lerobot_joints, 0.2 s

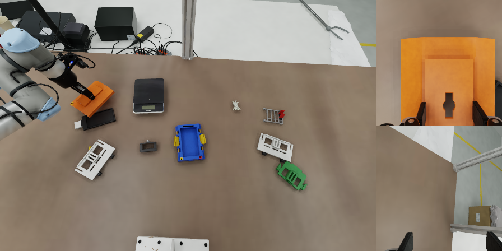R joints 84 -78 82 -67 92 4, 687 -882 286, 41 -59 -70, 9 -73 67, 88. L joints -62 -122 -64 -122 -130 -16, 671 435 70, 7 -13 -99, -50 -86 8, 58. Camera 255 -28 725, 40 -1 -92, 4 -100 3
{"right_j1.pos": 83.7, "right_j2.pos": -77.9, "right_j3.pos": 81.8, "right_j4.pos": -67.4, "right_j5.pos": 91.7, "right_j6.pos": 4.4, "right_grip.pos": 100, "left_j1.pos": -61.9, "left_j2.pos": -122.1, "left_j3.pos": -64.4, "left_j4.pos": -121.7, "left_j5.pos": -129.8, "left_j6.pos": -16.2, "left_grip.pos": 67}

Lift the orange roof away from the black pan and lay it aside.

{"right_j1.pos": 83.7, "right_j2.pos": -77.9, "right_j3.pos": 81.8, "right_j4.pos": -67.4, "right_j5.pos": 91.7, "right_j6.pos": 4.4, "right_grip.pos": 100, "left_j1.pos": -62.1, "left_j2.pos": -121.9, "left_j3.pos": -64.6, "left_j4.pos": -121.6, "left_j5.pos": -129.9, "left_j6.pos": -16.1, "left_grip.pos": 20}
